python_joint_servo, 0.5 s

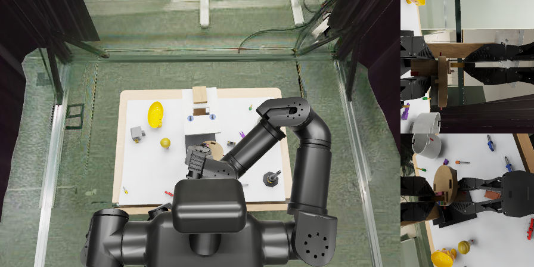R joints -102 -14 124 -139 28 60 84, 333 -8 232, 47 -13 -87, 28 96 1, 9. L joints 4 26 -63 -84 -1 -35 50, 329 -12 145, 96 -27 7, -27 -96 -1, 28. Camera 3 16 1334, 34 -1 -94, -2 -100 1
right.servo_j([-1.772, -0.253, 2.162, -2.432, 0.485, 1.042, 1.465])
right.gripper.move(0.009)
left.servo_j([0.071, 0.448, -1.092, -1.462, -0.025, -0.607, 0.877])
left.gripper.move(0.028)

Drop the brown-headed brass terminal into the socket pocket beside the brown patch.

right.servo_j([-1.745, -0.231, 2.192, -2.417, 0.502, 1.065, 1.448])
right.gripper.move(0.000)
left.gripper.move(0.014)
